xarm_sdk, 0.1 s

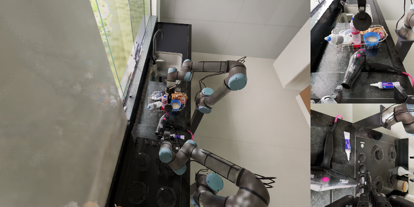R 372 -136 535, 0 71 -71, 0 71 71, 8. L 363 135 524, 0 -71 -71, -100 0 0, 88. Camera 383 614 1640, 8 -57 -82, -99 -14 0
right.set_servo_cartesian([371.6, -136.3, 535.4, 135.1, -0.3, -179.9])
right.set_gripper_position(74)
left.set_servo_cartesian([362.5, 134.5, 524.1, -179.7, -45.0, -90.2])
left.set_gripper_position(850)

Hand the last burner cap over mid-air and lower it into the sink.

right.set_servo_cartesian([378.3, -265.7, 551.4, 134.8, -0.2, -179.9])
right.set_gripper_position(3)
left.set_servo_cartesian([359.7, 216.6, 529.5, -180.0, -45.1, -89.8])
